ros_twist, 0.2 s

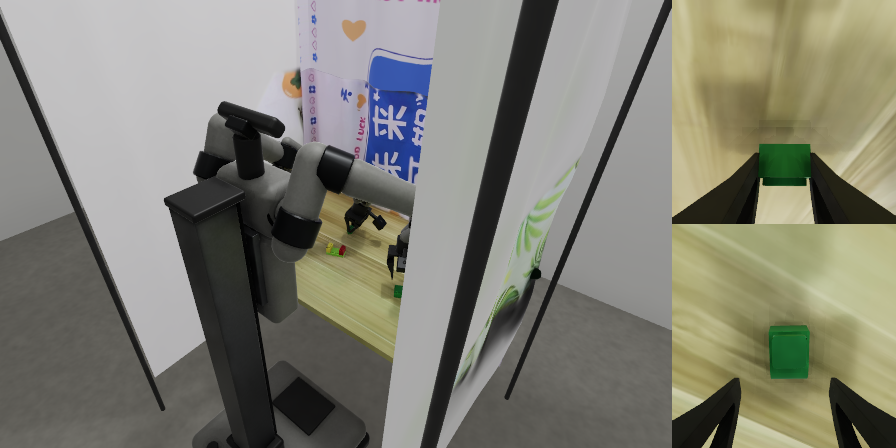R 338 -220 65, -17 -9 -98, -48 88 0, 56. L 485 88 34, -5 29 -95, -98 -18 -1, 30. Camera -524 -661 912, 64 52 -56, 63 -77 0

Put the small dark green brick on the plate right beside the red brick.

right_twist: {linear: {x: 0.000, y: 0.000, z: 0.000}, angular: {x: 0.00, y: 0.00, z: 0.00}}
right_gripper: {position: 0.056}
left_twist: {linear: {x: 0.002, y: 0.002, z: -0.005}, angular: {x: 0.63, y: 0.12, z: -0.01}}
left_gripper: {position: 0.026}
